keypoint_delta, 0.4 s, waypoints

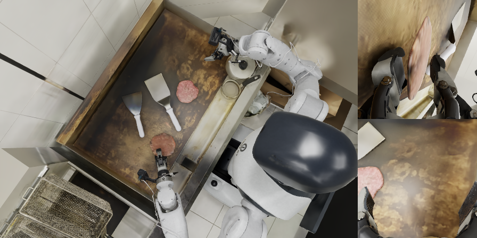R 141 1019 470, -79 57 23, 29 2 96, 120. L -92 1176 -24, -20 53 82, -13 -85 51, 32. Camera 1209, 1 99 13, 100 -1 0

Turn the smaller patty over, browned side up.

L505472471512508502496523476
